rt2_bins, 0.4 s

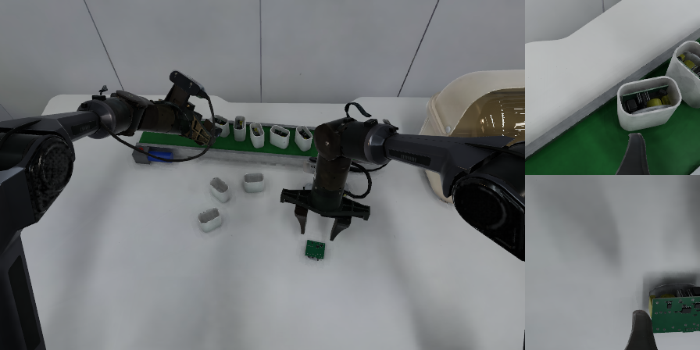R 293 -82 55, -26 5 -96, -26 -97 1, 52. L 530 158 112, 54 -49 -69, -67 -74 0, 59. Camera -13 33 677, 58 0 -82, -1 -100 0

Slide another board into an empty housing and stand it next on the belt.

0 129 128 127 127 127 129 118 91 120 141 126 133 184 95
